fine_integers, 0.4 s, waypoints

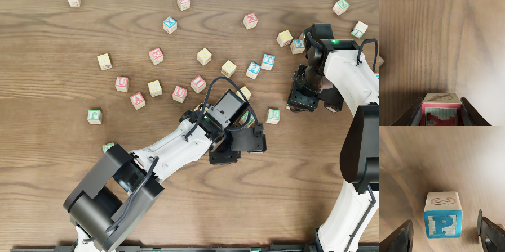R 399 -250 40, 1 1 -100, -95 31 -1, 54. L 264 -77 43, 3 -47 -88, -100 0 -3, 29. Camera 35 63 900, 32 -3 -95, -1 -100 3
39899,-25027,4011,-18292,25338,40,5398,26404,-7735,4345,19547,-19698,5141,2948

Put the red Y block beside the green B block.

40110,-25096,2549,-18260,25532,27,5500,26282,-7607,2856,19718,-19571,4702,1445
